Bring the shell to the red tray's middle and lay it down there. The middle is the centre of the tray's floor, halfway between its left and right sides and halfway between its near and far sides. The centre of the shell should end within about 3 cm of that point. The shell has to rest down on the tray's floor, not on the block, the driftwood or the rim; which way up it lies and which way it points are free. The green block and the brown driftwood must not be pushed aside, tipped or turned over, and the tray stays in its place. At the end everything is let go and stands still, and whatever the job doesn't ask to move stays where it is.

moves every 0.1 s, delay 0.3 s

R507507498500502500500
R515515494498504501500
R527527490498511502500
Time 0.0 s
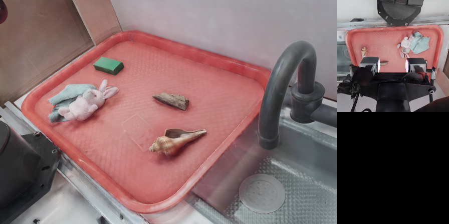C542 R444525328504600503431501573046

R535537488497515504500
R539542485497520505500
R539543485497521505500
R537546485498522506500
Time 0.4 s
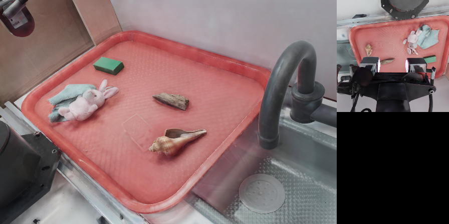C542 R452531327508600503438502579046

R535547486498521506500
R531548486498519506500
R527549488499516506500
R518545490499510505500
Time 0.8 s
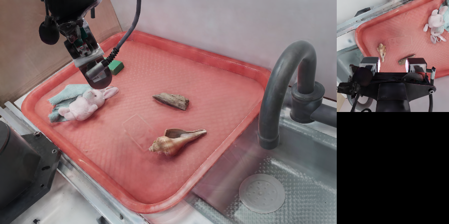C542 R467544323507600501458502591046

R511540492499506505500
R503530494499503504500
R499523495499501504500
R497513496499501503500
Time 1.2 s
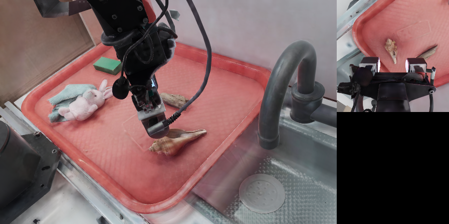C542 R480562319505600500478501598046

R496506497499501503500
R496504497499500503500
R496504498
R496504497499501503500
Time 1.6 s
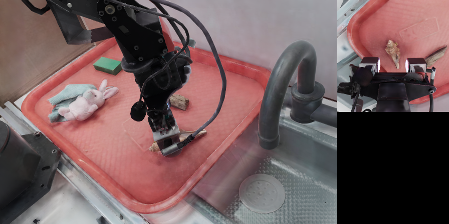C542 R482570318504600500480501598046

R496503497
R497502498
R498502499
R499502499
hold
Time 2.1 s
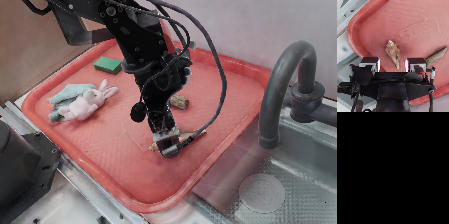C542 R482570318503600500481500598046

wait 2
R497508500
R496516500500499500500
R496519499
R498518500
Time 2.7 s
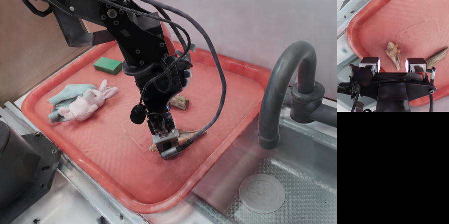C542 R482571318502600500481500598046

R500515500
R499512500
R500506500
hold
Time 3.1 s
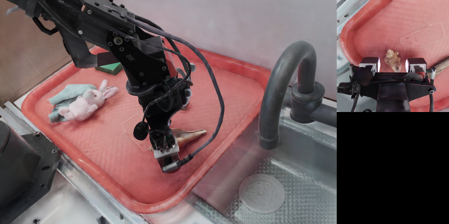C542 R480578318502600500482500598046

hold
hold
R501500500500499499460
R501499500500500499460
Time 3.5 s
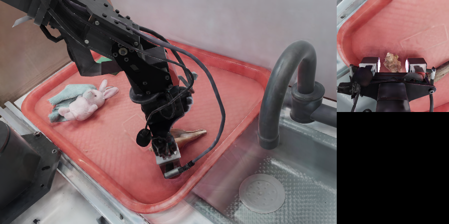C542 R480580318501600500482500598046

R500500501500500500469
R500500500500500500470
R500500500500500500470
hold
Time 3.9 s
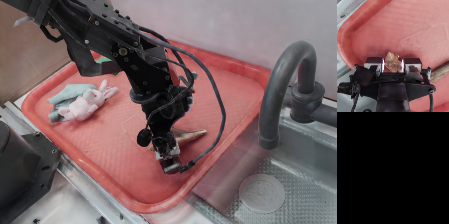C542 R480580318501600500482500598032

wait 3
R500491500
R499482500
R495473513500498499490
R489469525500496498490
R481479541500489498490
R475491552500484498490
R474497552500483500490
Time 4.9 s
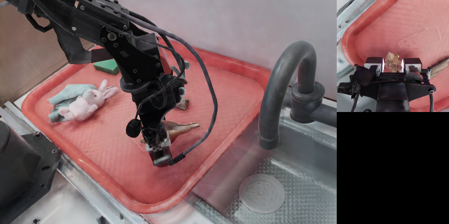C542 R478574320500600500483500598032

R474499548500484500490
R479506537500489500490
R482515530500491500490
R489520517500495501490
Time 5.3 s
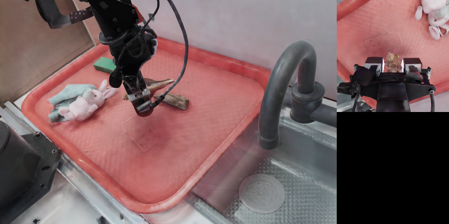C542 R472571337502600501469500595032

R493523507499497501490
R497518502
R496513501
R498506501
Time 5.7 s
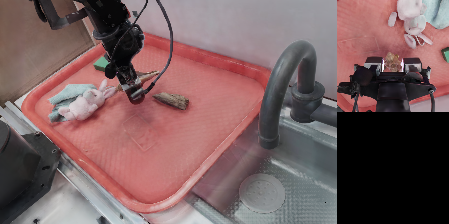C542 R466576348502600502459499591032

R498502501
R498501501
R499500502
R498500501
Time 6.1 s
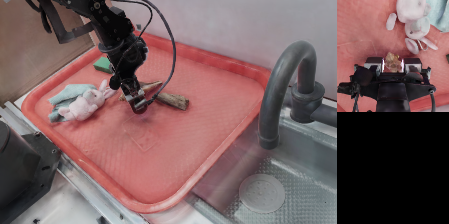C542 R465580348501600501459500591032

R499500502
hold
hold
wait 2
R500500500500500500516
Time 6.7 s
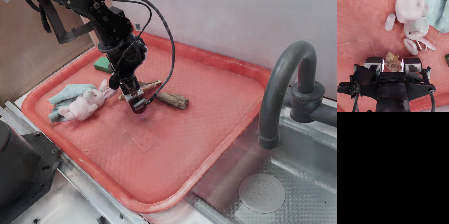C542 R465580349501600501459500591032

R500500500500500501516
R500499500500500500513
hold
R500493500
R500487500
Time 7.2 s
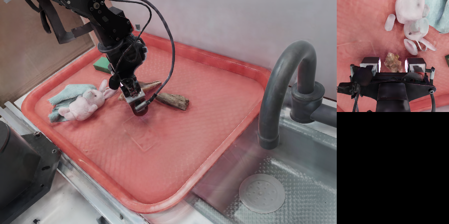C542 R465580349501600501458500591045

R500476501
R501468501
R502460502502500499500
R502455502
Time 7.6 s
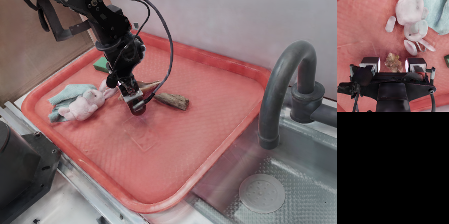C542 R464579348500600500458500591045

R503463502
R503473503503500498500
R501486501
R501494500
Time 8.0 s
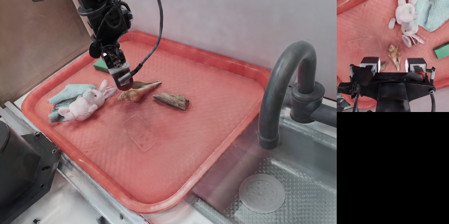C542 R464564348500600499458500591045

R501497500
R500498500
hold
R501498500
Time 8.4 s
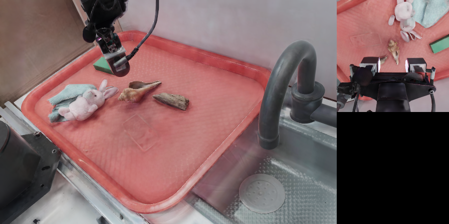C542 R464559348501600501458500591045

hold
hold
hold
hold
hold
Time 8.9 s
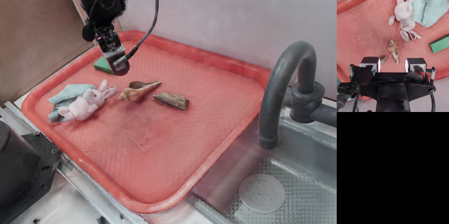C542 R464559348501600501458500591045

hold
hold
hold
hold
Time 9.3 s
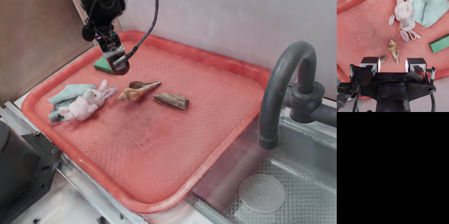C542 R464559348501600501458500591045

hold
hold
hold
hold
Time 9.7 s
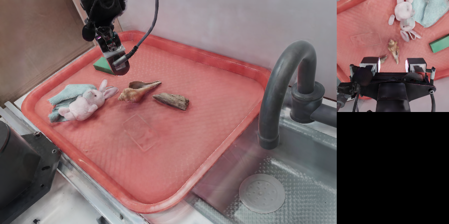C542 R464559348501600501458500591045

done
